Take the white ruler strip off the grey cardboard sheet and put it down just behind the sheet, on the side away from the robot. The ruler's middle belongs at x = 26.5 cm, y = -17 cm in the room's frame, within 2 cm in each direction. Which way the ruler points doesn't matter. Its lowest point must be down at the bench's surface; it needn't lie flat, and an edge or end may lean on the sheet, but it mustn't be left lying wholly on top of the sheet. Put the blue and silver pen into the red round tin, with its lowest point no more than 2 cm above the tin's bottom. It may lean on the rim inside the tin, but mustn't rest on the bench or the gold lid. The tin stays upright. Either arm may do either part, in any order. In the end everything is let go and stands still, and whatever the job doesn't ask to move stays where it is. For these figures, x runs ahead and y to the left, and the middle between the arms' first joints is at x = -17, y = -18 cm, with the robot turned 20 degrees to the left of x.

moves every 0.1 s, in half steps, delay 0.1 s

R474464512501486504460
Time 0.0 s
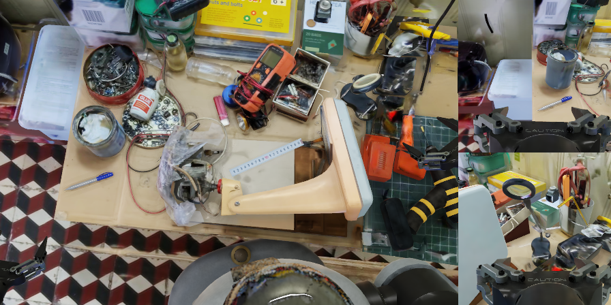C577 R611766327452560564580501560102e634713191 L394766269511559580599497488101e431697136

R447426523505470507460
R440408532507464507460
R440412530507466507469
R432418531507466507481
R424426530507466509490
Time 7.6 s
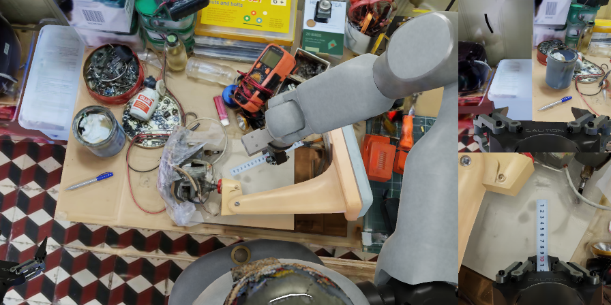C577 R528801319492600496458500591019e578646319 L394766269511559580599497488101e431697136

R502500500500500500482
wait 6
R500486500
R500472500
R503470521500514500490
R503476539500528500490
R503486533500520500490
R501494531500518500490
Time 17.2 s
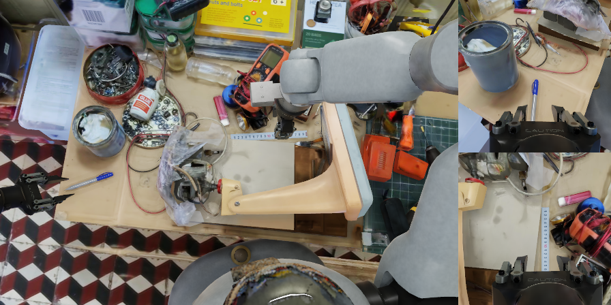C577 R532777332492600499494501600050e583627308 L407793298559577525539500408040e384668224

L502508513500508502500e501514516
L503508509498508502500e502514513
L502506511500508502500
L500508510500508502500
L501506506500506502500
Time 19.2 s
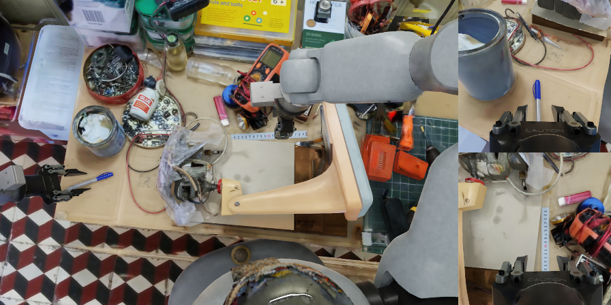C577 R532777332492600499494501600050e583627308 L414805302560578520533499405040e386676235

L503512505
L503510505
L503510505
L504510503
L504508503e497510493
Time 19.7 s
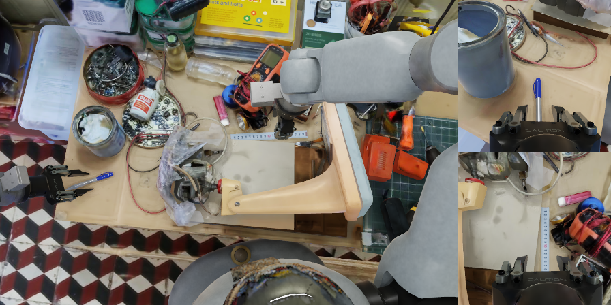C577 R532777332492600499494501600050e583627308 L415808303560578520533499406040e386678236

L502504502502500500460e498508489
L498500500500500500460
L498498500500498500472
L498500502500498500492
L500500502500500500491
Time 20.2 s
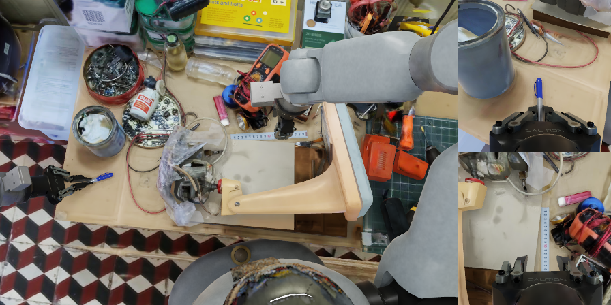C577 R532777332492600499494501600050e583627308 L415808303560578520533499406009e386677233

L500500500500500500491
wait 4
L500470500
L500440500
L501410496
L505400485501500496491
L505394483
L503396482
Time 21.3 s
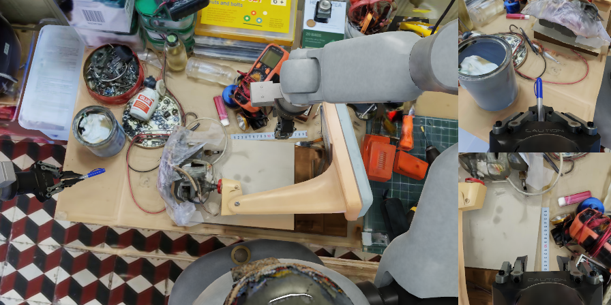C577 R532777332492600499494501600050e583627308 L414787301560577521534499406009e384671221

L506392487503500496491
L506392487503500494491
L506436491
L504478501
hold
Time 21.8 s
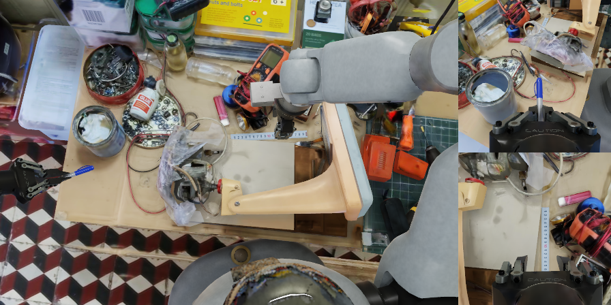C577 R532777332492600499494501600050e583627308 L415768299562575522534500406009e383668206

hold
hold
L505500527497500504491
L508498558497500508491
L512494571499502508491
L508494570499500508491
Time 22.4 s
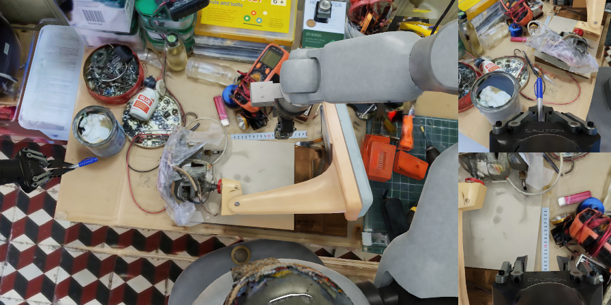C577 R532777332492600499494501600050e583627308 L417767308559578520533500406009e384665215

L506496570497500508491
L508494572499500508491
L506496572499500508491
L508496572497498508491
L508496570498498510491
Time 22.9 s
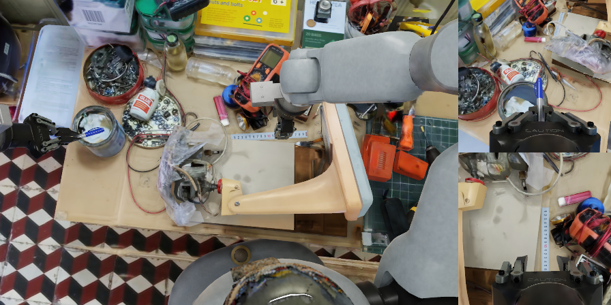C577 R532777332492600499494501600050e583627308 L420766325554582518533499406009e387661233

L508494572499500508491
L508496572499500508491
L508494572499500508491
L508494572499500508491
L508498574496498510491
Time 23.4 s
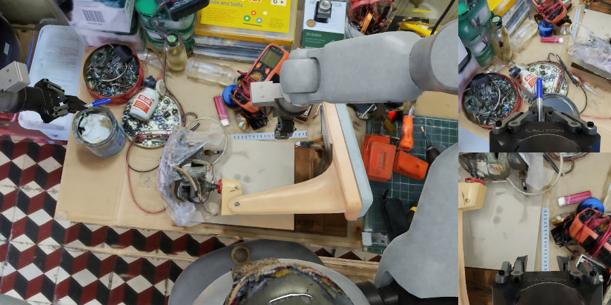C577 R532777332492600499494501600050e583627308 L422765342548586516533499406009e394660251

L508496572499498508491
L508502572498500510491
L506508572496500511491
L512508571498500510491
L507522566498498510491e545534558
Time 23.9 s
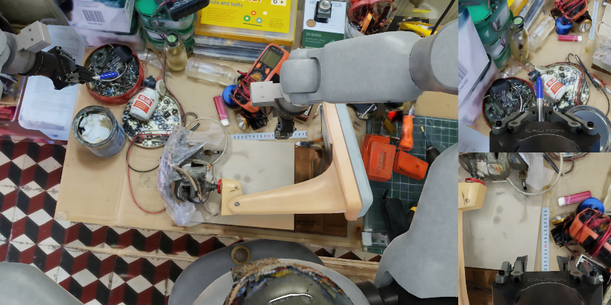C577 R532777332492600499494501600050e583627308 L426766360540591513532500405009e405663268

L502538557496498511491
L507540552496498511491
L500520535501498508491
L497520520501500506491
L496528513499500506491
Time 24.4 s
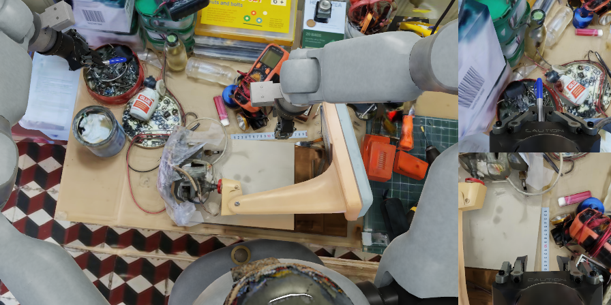C577 R532777332492600499494501600050e583627308 L426774370533594512534500406009e415671279

L504532513497500506491
L500526510
L496520510499500504491
L497516506
L501512506499500504491
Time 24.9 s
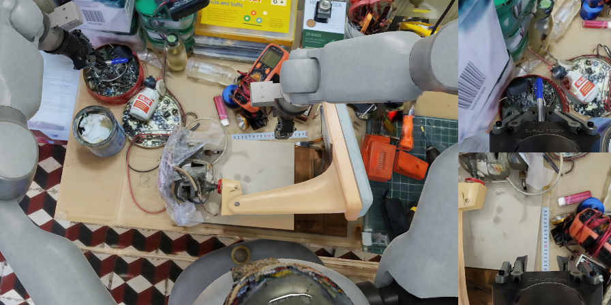C577 R532777332492600499494501600050e583627308 L427780372530595510533500406009e419675282

L499512504
L501512506
L499514506499500504491
L499510504
L500504502
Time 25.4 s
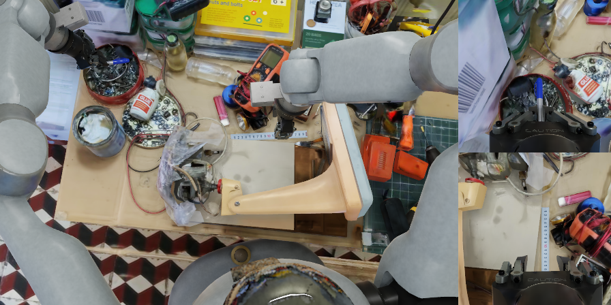C577 R532777332492600499494501600050e583627308 L428783373528596510533500406009e421677284

L496502501
L496502501
hold
hold
hold
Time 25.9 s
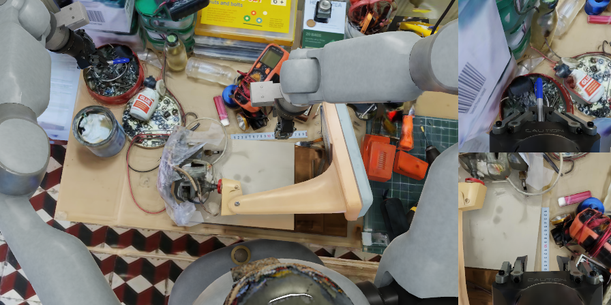C577 R532777332492600499494501600050e583627308 L427783373528596510533500406009e423680284

hold
L501526506
L504550513
L505558509
L498542510
L495530507
L499518504
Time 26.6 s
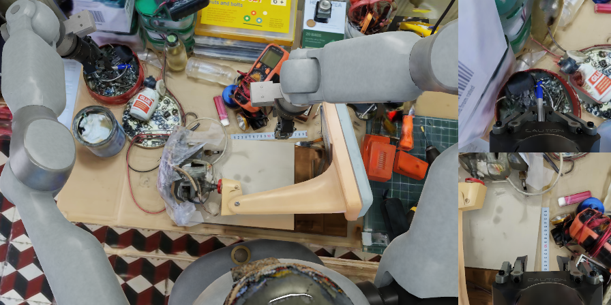C577 R532777332492600499494501600050e583627308 L427796374527596509533500406009e428690287

L503514505
L501514504
L504518503
L501512504
L501508504
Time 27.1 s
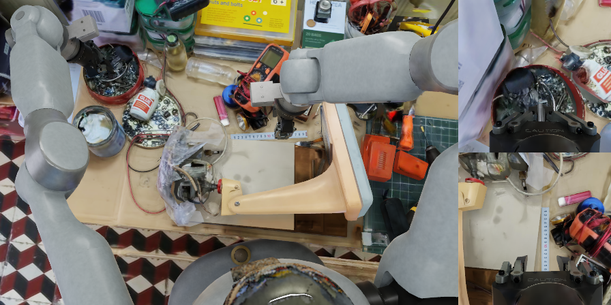C577 R532777332492600499494501600050e583627308 L428800374527596509533500406009e432695287

L499508504
L502510502
L504510503
L501504504
L501502504
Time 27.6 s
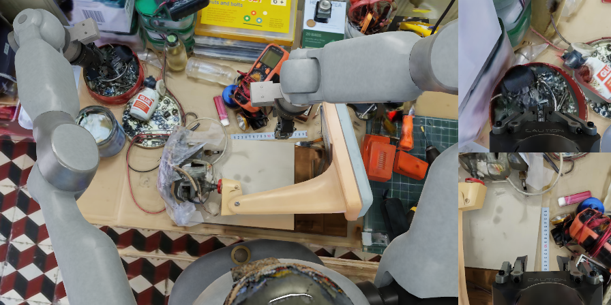C577 R532777332492600499494501600050e583627308 L427802374527596509533500406009e435699288

L501502504
hold
Le494496499
Le492494499
Le490492498
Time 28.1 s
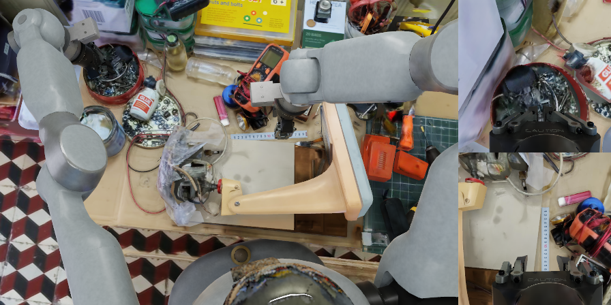C577 R532777332492600499494501600050e583627308 L427802375527596510533500406009e437702288

Le490490498
Le490490498
L502500500500500500526
L502500498500500500526
L502500500500500500522
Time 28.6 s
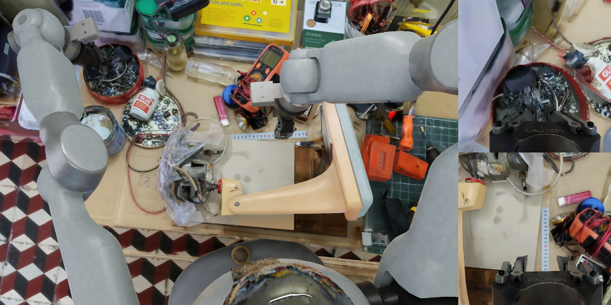C577 R532777332492600499494501600050e583627308 L428803375527596509533500406028e437702288

L500500500500500500507
hold
hold
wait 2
L490456496
L483412495
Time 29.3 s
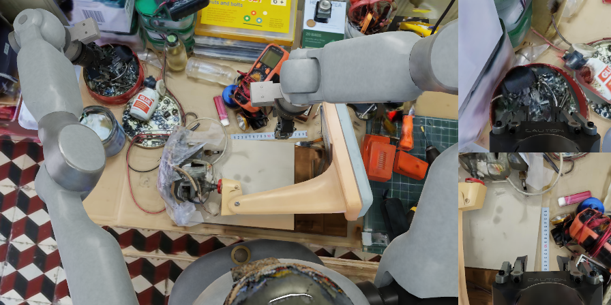C577 R532777332492600499494501600050e583627308 L428801374527596509533500406034e432696286

L477388482501500494500
L488406465502502490500
L481410456502502488500
L477404458502502486500
L493446472502502490500
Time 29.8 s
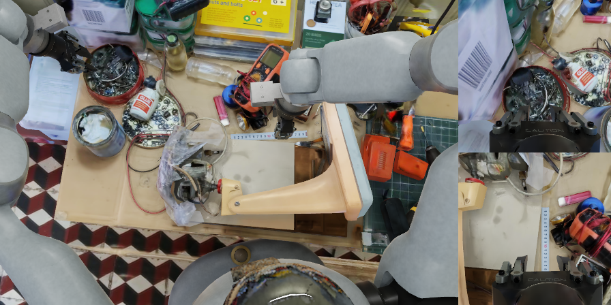C577 R532777332492600499494501600050e583627308 L419773368533594512533500406034e415674279

L503484492
L514502498
L506498501
L504498503
L504496503
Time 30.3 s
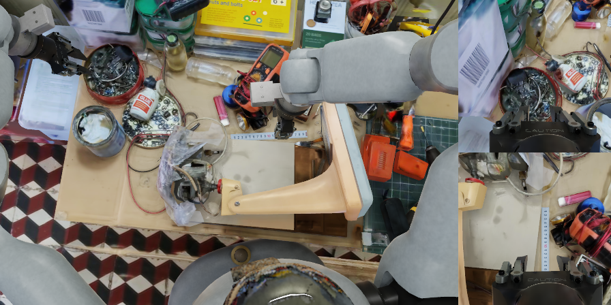C577 R532777332492600499494501600050e583627308 L419771366535593512533500406034e411670276

L504496503
L504496503
L504496503
L504496503
hold
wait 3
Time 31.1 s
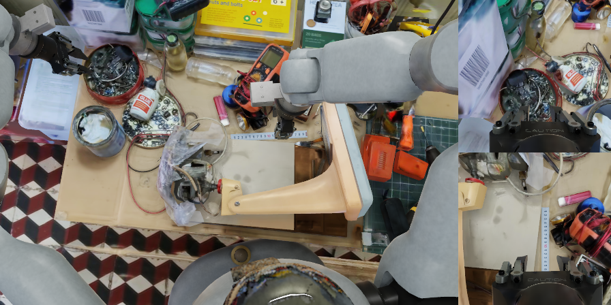C577 R532777332492600499494501600050e583627308 L420771367535593512533500406034e411670276

hold
hold
hold
hold
hold
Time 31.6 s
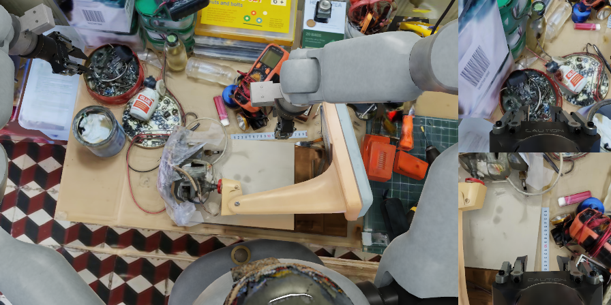C577 R532777332492600499494501600050e583627308 L420771367535593512533500406034e411670275

hold
hold
hold
hold
hold
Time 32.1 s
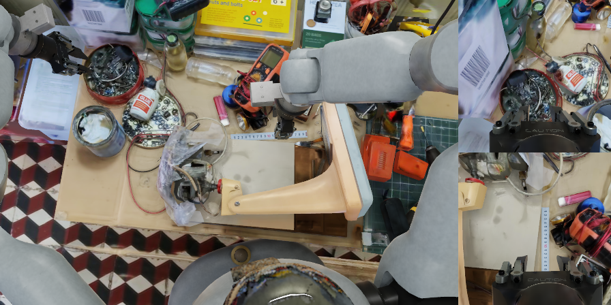C577 R532777332492600499494501600050e583627308 L420771367535593512533500406034e411670275

done
